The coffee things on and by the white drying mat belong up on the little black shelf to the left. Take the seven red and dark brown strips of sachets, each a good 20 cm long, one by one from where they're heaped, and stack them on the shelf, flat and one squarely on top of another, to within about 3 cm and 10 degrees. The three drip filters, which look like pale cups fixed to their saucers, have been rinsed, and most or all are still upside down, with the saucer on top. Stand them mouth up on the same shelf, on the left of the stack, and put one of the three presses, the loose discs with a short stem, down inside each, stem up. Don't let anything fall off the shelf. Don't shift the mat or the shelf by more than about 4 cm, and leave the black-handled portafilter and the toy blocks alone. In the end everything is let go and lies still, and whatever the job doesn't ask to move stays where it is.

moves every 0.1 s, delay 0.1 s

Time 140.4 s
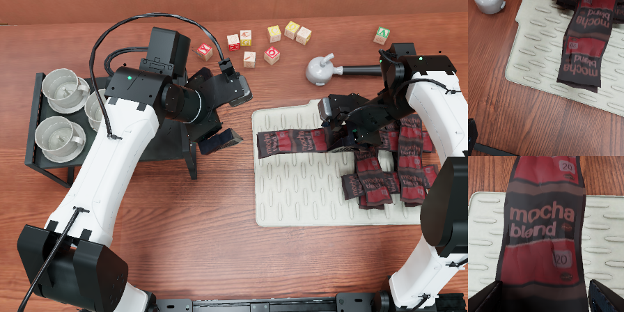C569 R542690330439579491490504599056 L497668332559578518527502404100

R482487508503499502490 L531524491496513498500
R485486508503500502490 L525526494496509499500
R486486508503501502490 L522527496497507500500
R485485508503500502490 L522530495496506500500
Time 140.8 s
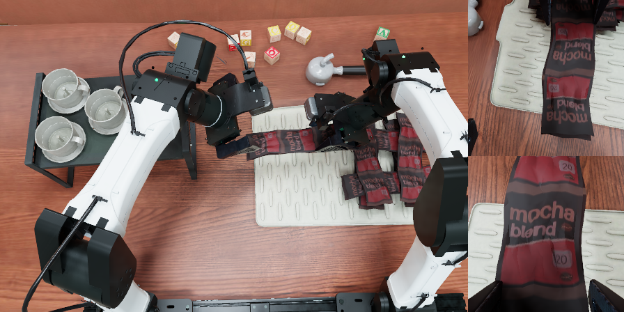C569 R537689330439579489488504599056 L505672331563577514517504402100

R487485507503500503490 L519529494495505501500
R490486508504501503490 L515527495495503501500
R492487507504501503490 L513524496495502501500
R493487506503501502490 L511524496494502501500
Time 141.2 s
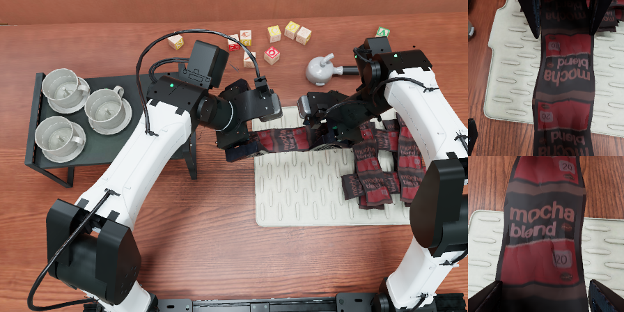C569 R534688330439579489488504599056 L509677330563576512514504401100

R493486505503500502490 L510523497494501501500
R493486506504500502490 L510523497494501501500
R493486507505500503490 L511523496494501501500
R494486507504500502490 L511523495494501501500
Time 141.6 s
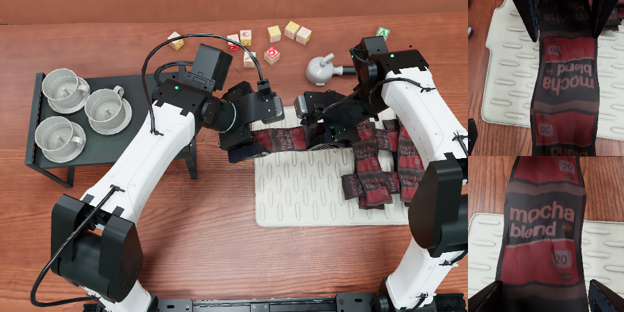C569 R532688330439579489488505599056 L510680331564576512513504401100

R495486506504501502490 L509521495494501502500
R496486507504501503490 L507518495494500502500
R497487506504500502490 L507516496494500502500
R497487506504500502490 L506515496495500502500
